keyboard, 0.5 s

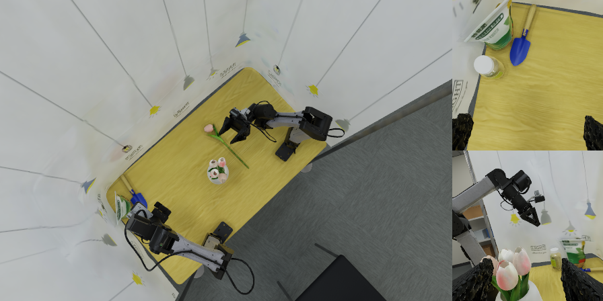R -1 1193 268, -66 -26 -70, -75 25 61, 62. L -300 1214 -45, -36 89 27, 61 1 79, 94. Camera 1533, 0 98 18, 100 0 0

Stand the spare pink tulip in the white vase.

esc
